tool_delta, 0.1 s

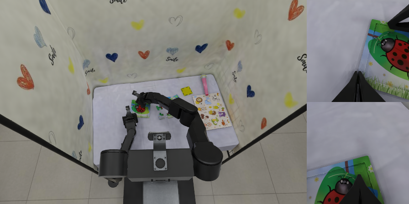R -151 1239 696, -65 73 22, 32 0 95, 0. L -198 1253 589, -15 69 71, 98 0 21, 3. Camera 1271, -2 87 49, 100 2 0

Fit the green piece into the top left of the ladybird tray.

R492493505501500500500 L500500500500500500499
